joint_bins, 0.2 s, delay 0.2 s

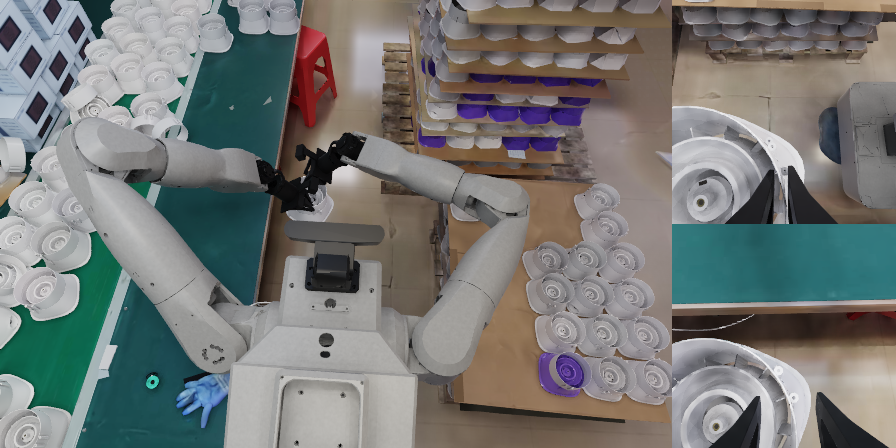R joints -86 -33 93 97 -61 -39 34, 570 109 431, 1 65 -76, 100 -2 -1, 35. L joints -41 145 19 -120 84 -4 27, 462 89 422, -1 -64 -77, -100 1 0, 8. Camera -187 -15 1496, 49 2 -87, 5 -100 1

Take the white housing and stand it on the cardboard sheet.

128 128 128 128 128 127 128 0 128 128 128 128 128 128 128 0
